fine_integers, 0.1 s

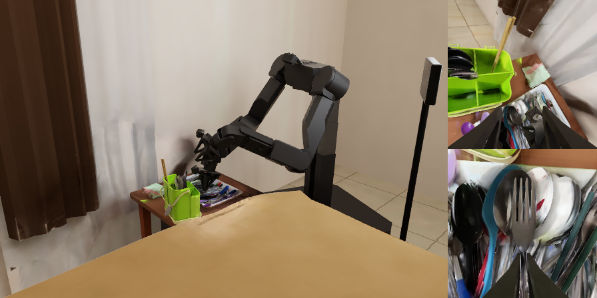R 517 9 31, 29 13 -95, 42 -91 0, 7. L 578 101 240, 69 -40 -60, -18 -90 40, 47. Camera 1048 1676 868, -33 -88 -34, -94 35 0
51691,937,3070,-29630,-6430,-4779,664,57806,10120,24014,24660,-12,10657,4665

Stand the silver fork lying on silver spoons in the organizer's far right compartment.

51602,751,3664,-29640,-6416,-4787,0,57154,9595,23908,24178,-182,10036,4798
